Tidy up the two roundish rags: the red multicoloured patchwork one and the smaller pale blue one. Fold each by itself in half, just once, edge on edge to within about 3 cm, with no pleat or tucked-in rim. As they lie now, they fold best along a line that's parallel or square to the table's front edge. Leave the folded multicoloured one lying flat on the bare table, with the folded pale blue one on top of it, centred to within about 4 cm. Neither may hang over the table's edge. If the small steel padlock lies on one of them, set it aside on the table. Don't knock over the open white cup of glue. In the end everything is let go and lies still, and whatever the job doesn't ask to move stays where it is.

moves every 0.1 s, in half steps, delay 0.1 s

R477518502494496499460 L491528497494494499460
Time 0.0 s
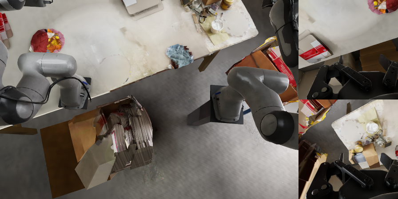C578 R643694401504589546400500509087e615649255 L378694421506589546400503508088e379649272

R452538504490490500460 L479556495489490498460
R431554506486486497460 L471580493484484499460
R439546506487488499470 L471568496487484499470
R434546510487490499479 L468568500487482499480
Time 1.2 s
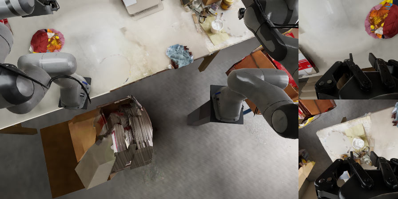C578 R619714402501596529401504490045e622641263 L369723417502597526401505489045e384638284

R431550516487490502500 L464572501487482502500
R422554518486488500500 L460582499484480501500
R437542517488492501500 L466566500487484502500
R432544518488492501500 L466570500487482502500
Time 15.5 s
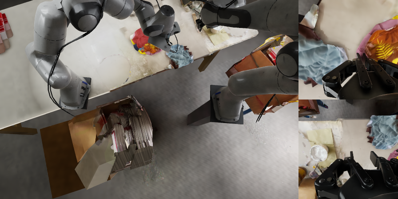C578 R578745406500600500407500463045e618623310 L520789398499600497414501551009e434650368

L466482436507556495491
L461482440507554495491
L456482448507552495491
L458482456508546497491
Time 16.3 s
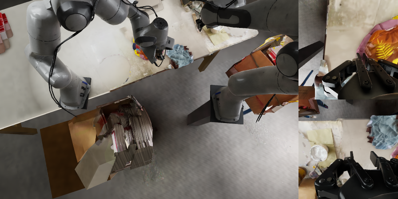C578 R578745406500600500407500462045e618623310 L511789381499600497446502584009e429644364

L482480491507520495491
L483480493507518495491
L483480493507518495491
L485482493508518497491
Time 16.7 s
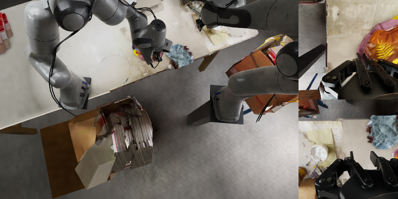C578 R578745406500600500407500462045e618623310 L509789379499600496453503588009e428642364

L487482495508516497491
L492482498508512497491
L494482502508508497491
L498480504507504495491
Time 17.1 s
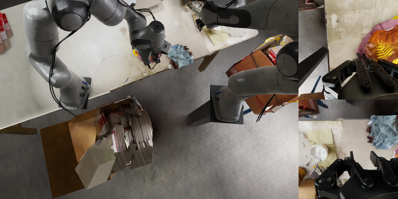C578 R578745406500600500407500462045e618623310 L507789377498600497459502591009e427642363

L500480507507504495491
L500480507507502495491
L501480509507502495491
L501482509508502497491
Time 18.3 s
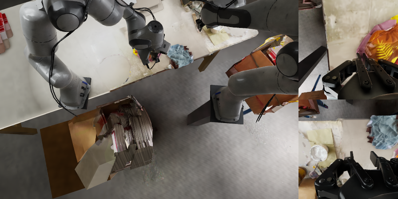C578 R578745406500600500407500462045e618623310 L507786378500600500460500592009e425640362

hold
hold
hold
hold
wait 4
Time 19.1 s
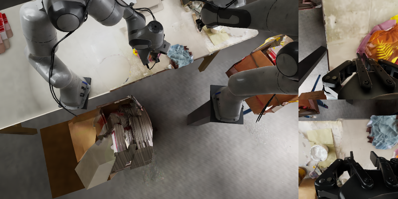C578 R578745406500600500407500462045e618623310 L506786378500600500460500592009e425640362

hold
L503502501500500500540
L503500501500500500540
L503500501500500500540
L503500501500500500540
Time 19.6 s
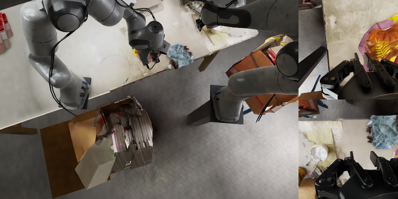C578 R578745406500600500407500462045e618623310 L506786378500600500460500592024e425640362

L503500501500500500540
L503500501500500500540
L503500501500500500540
L503500501500500500531
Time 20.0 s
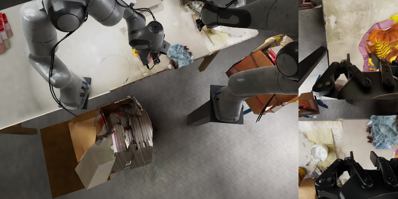C578 R578745406500600500407500462045e618623310 L506786378500600500460500592061e425640361

L503500501500500500522
L501500502500500500513
hold
hold
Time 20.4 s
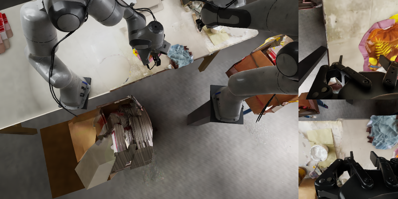C578 R578745406500600500407500462045e618623310 L507786378500600500460500592088e425640362

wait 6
R474516501 L497478502501502497500
R448530502 L495456506503502493500
R425544501 L491436508503502491500
R435538501 L488438508503502491500
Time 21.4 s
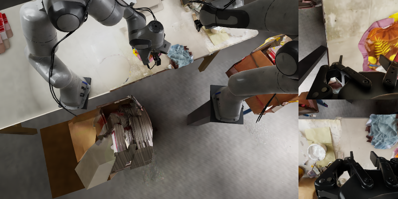C578 R575747406500600500408500461045e617623311 L508785378501600501460500592088e424639361

R429538506 L474454515506502484500
R426536512 L462474522507502478500
R415540515 L453488528508502470500
R431532513 L454494525507504475500
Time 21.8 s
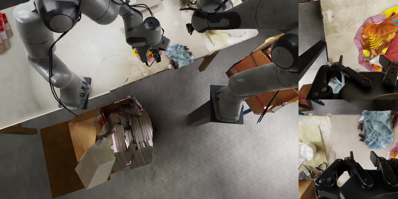C578 R565753405500600500408500461045e614623319 L508779382508600504460500592088e420636359

R429536513 L453494530510504476500
R425538515 L456490535513504474500
R417542517 L457490540514504468500
R431534513 L461488527510502476500
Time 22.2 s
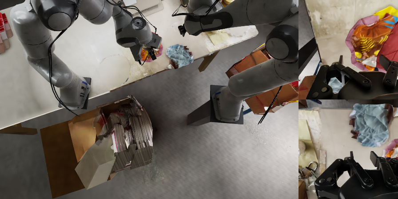C578 R555759406500600500408500461045e610624327 L503781387521597508461501592088e418635359

R427538514 L462490522510500476500
R423540515 L466486521511500473500
R414544516 L467486526513500469500
R429536513 L471488515509500474500
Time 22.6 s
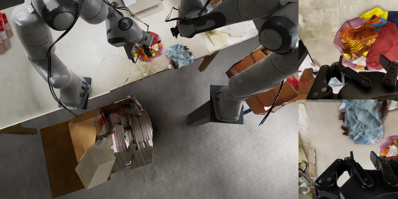C578 R545764406500600500408500461045e607627336 L498781394533593514462500592088e418635359

R427538514 L473500514508502477500
R424540516 L476508519510504476500
R414544516 L477516526512502475500
R430536515 L479518522509502482500
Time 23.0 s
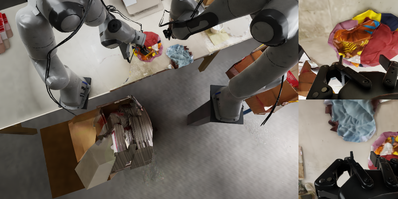C578 R535770406500600500408500461045e602631344 L495781397545588517462501593088e422637359

R430542515 L486532515506500488500
R430544519 L494540509505500494500
R432546521 L501542509504500495500
R439542521 L507538507
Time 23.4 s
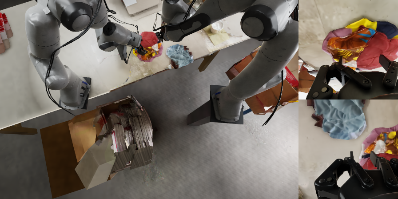C578 R524776406500600499408499461045e597636351 L493786399549585519463501593088e426642364

R456544521 L507522510503500493500
R472544519 L502508513504500495500
R485542520503506498500 L497500514504498495500
R491536518503504498500 L495500511e482508530
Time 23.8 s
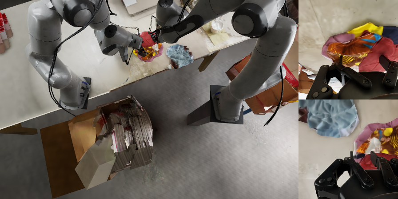C578 R518782407499600498408499461045e593640357 L494790399549585519464501593088e427645370

R493528517 L496502508e483508529
R493522515 L495502506
R493520515 L491502504
R493518515503504498500 L491502501
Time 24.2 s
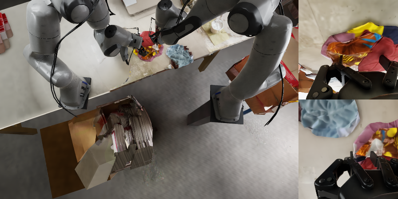C578 R518787407499600498408499461045e591643359 L495790400550584520463501593088e425646373

R493520515503504498500 L492502498
R493514515503504498500 L492500498
R495512513503504498500 L493500497
R497508514503504498500 L493500497
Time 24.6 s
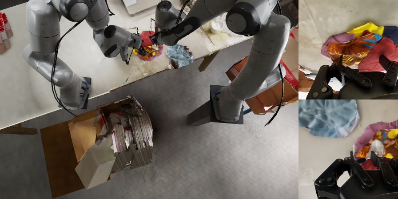C578 R517789407499600499408499461045e590644360 L494790400551584520463500593088e424646374

R499508513503504498500 L496500498
R499508513502504496500 L496500498
R499508513502506496500
R501506512
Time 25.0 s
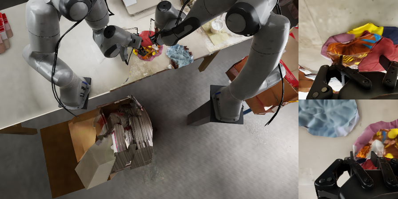C578 R517789407499600499408499461045e589645360 L494790400551584520462500593088e424646374

R501506509
R502504506
R503502505
R504502502
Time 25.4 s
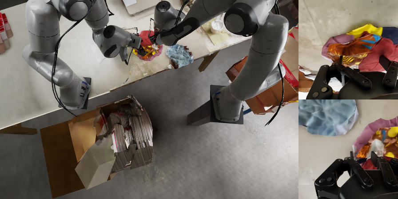C578 R516789408500600500407500463045e589645361 L493790400551584520462500593088e423646375

R504502502
R504502499
R504502499
R504502499
